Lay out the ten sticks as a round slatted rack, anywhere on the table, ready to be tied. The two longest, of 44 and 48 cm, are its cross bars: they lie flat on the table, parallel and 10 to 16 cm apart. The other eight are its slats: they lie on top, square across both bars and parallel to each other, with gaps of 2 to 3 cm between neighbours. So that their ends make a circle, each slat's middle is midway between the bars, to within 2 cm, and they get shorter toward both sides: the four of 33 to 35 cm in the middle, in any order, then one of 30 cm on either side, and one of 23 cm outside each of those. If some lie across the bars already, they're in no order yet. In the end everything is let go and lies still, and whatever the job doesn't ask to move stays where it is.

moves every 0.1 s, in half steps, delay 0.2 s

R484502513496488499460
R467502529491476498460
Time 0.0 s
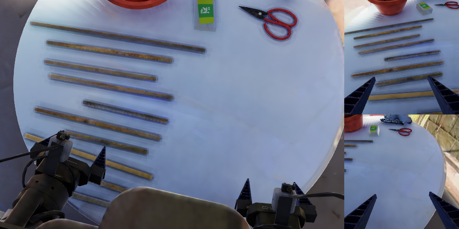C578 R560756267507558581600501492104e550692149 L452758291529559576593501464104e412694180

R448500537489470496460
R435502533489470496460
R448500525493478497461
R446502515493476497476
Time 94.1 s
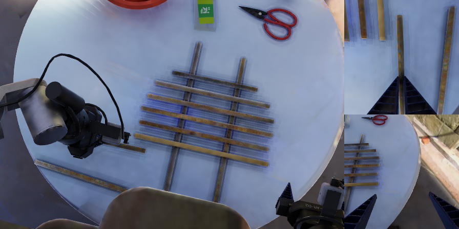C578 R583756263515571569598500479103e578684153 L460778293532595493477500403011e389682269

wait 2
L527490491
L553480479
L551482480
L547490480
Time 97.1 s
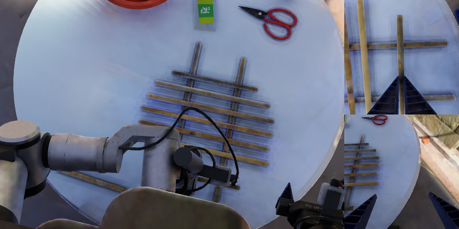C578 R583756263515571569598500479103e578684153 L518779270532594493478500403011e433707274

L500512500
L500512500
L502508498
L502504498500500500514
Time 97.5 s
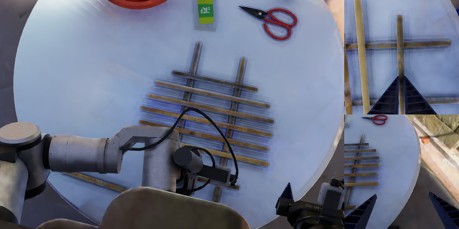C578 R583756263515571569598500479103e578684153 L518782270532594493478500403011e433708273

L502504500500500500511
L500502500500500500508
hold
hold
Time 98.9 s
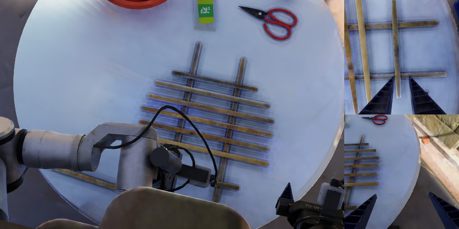C578 R583756263515571569598500479103e578684153 L504774270529595493476501403030e421704275

L433496499e441486481
L434498499500502502500e440484477
L433500499
L433500499500502502500
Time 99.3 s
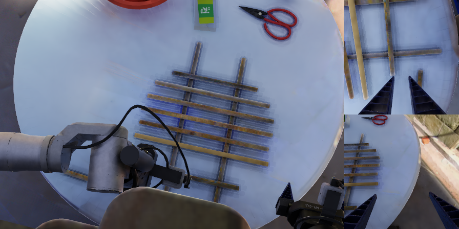C578 R583756263515571569598500479103e578684153 L489773270527596493474501403030e408699272

L433502499501502504500
L433504499501502504500
L433504499
L434508499500502502500
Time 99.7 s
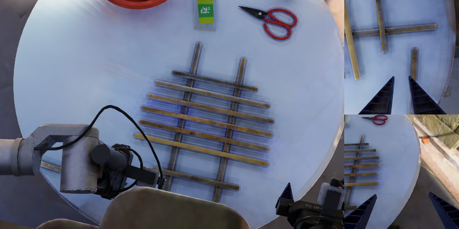C578 R583756263515571569598500479103e578684153 L475774270525597493472501404030e396693268

L441510500
L451510500500502502500
L459506500
L476504501
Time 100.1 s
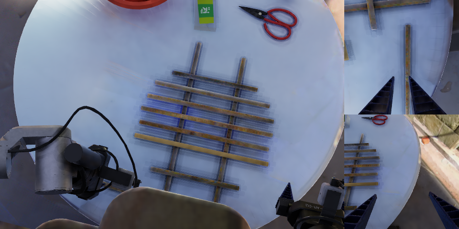C578 R583756263515571569598500479103e578684153 L462776270523597494471501404030e387685264

L480506500
L482508502500500502500
L480508502
L486508501
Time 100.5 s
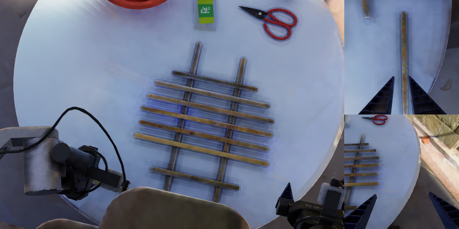C578 R583756263515571569598500479103e578684153 L456777270523597493470501405030e384682262

L486508501
L488506500
L488504502500502502500
L488506502
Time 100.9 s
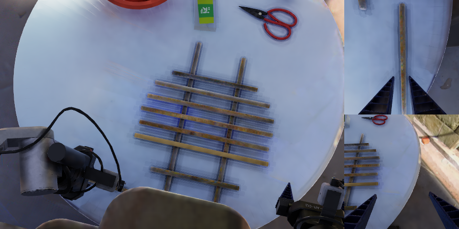C578 R583756263515571569598500479103e578684153 L454778270522597494470500405030e383681261

L490506502e496502491
L494502499
hold
hold
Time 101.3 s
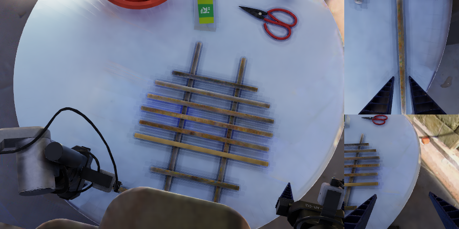C578 R583756263515571569598500479103e578684153 L451779270521597493469500405030e382680260

hold
L500518502
L500536500
L497536496
L498526498
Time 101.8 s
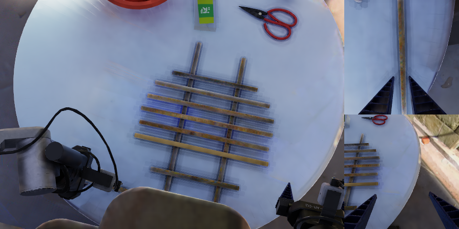C578 R583756263515571569598500479103e578684153 L452781270521597494469501405030e382682260

L500516500500500500492
L500508500500500500492
L500504498500500500474
L500502498500500500477
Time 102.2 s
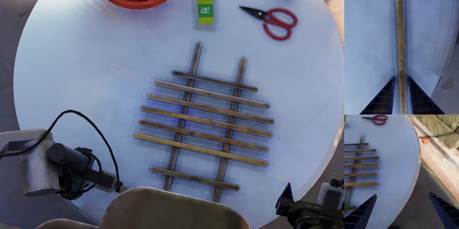C578 R583756263515571569598500479103e578684153 L451786270521597494469500405025e384685259

L500502498500500500489
L500502498500500500489
L500502498500500500489
L500464498
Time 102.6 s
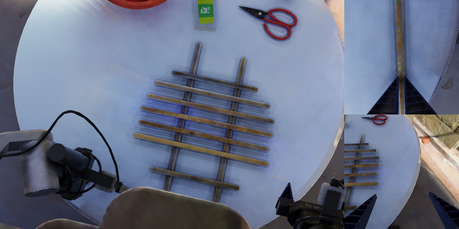C578 R583756263515571569598500479103e578684153 L451786270521597494469501405012e383684259

L500426498
L505444505
L505482505
hold
hold
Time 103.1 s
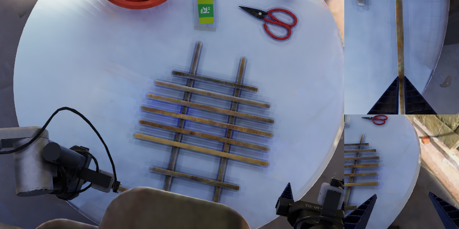C578 R583756263515571569598500479103e578684153 L451777269521598494469500405012e382680260

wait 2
L529490504
L559482509500498500490
L550484506
L546490507
L558492507500498500490
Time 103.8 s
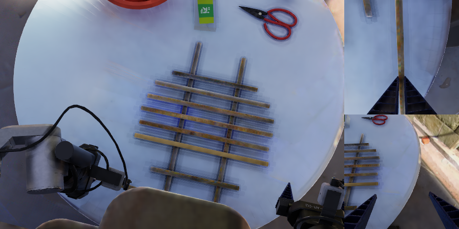C578 R583756263515571569598500479103e578684153 L458775270521598494470500405012e386684263

L573492510
L569496510500498500490
L569498510
L569498510500496500490
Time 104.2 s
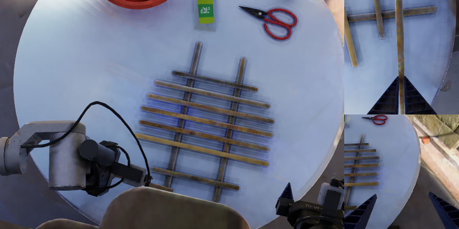C578 R583756263515571569598500479103e578684153 L470773272522597494471500404012e394691268

L570500512
L570502512
L567502511500498502490e569532510
L569504510e571530508
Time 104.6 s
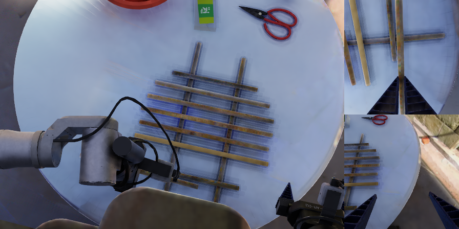C578 R583756263515571569598500479103e578684153 L485772274522597494473500404012e408699273

L572506512500496500490
L570506514
L567510511500496500490
L567512511
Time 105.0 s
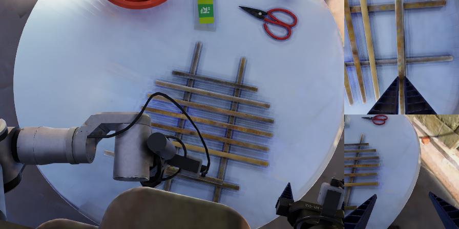C578 R583756263515571569598500479103e578684153 L500773276522597494475500403012e423704275

L561514510
L538510507
L530512506502498502490
L532516506
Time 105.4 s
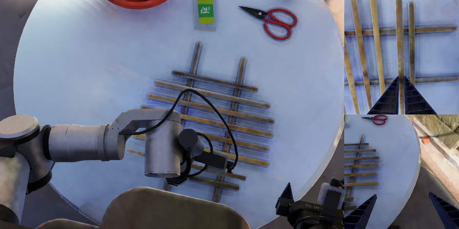C578 R583756263515571569598500479103e578684153 L513775278522597494476500403012e435705276

L531514502
L521512504
L511514502
L502518502
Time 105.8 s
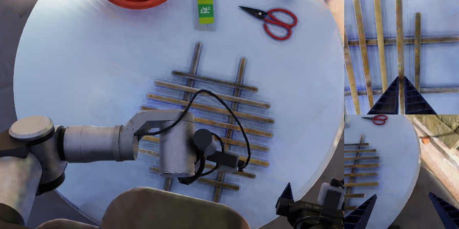C578 R583756263515571569598500479103e578684153 L519777279522597495477500403012e441706276

L498518498
L500514498
L500514498
L500514498
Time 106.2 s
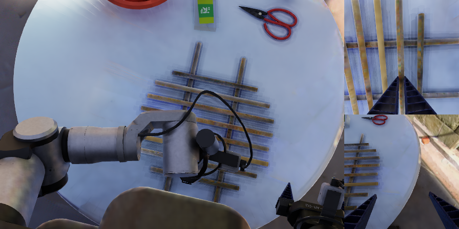C578 R583756263515571569598500479103e578684153 L520780279522597496477501403012e443706275

L500514498e502494508
L500508498e500492510
L496504501500498502514
L498504498500498500510
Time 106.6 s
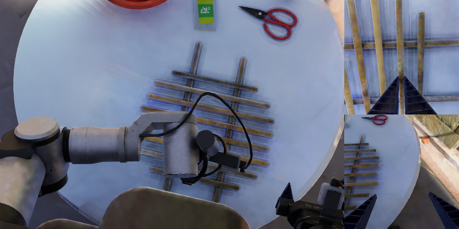C578 R583756263515571569598500479103e578684153 L520782279522597495477501403012e443706276

L500504498500500500507
L500504498
hold
hold
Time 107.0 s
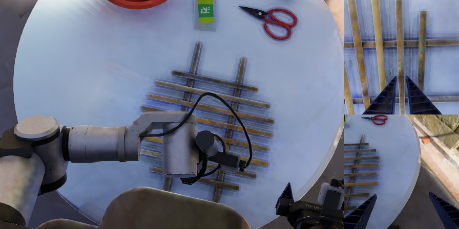C578 R583756263515571569598500479103e578684153 L520783279522597496478501402021e443705276

hold
L500476500
L500450500
L484446509501492496500
L464456511504486491500
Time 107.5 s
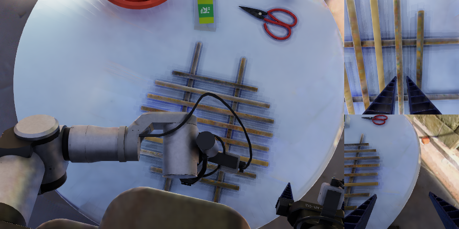C578 R583756263515571569598500479103e578684153 L519780278521598495478500402021e441705276

L444468513504484491540
L439470510504486491540
L438474515505486493540
L439476512502486491540
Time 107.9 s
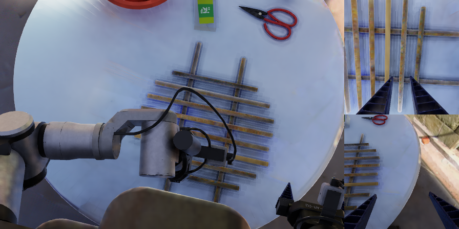C578 R583756263515571569598500479103e578684153 L511772281527596500487504401044e430704277

L438478515504486491537
L436482515505486493522
L437482513502486491507
L436482515504484491500
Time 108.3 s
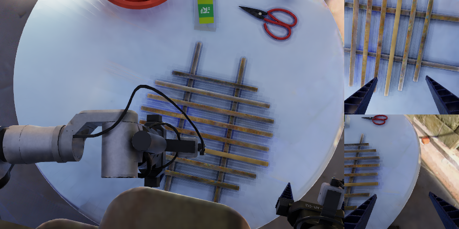C578 R583756263515571569598500479103e578684153 L497767284531595506498507400099e414701274

L435484513505484493500
L435484513503486493500
L434482515502486491500
L434484515504486491500e433460450
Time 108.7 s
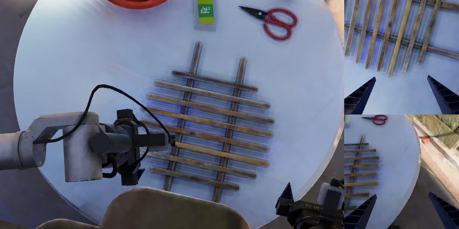C578 R583756263515571569598500479103e578684153 L484764287535593512509510401103e398695267

L437484513505486493500e439458451
L443482511503486495500
L453484509503488495500
L463486508501492496500
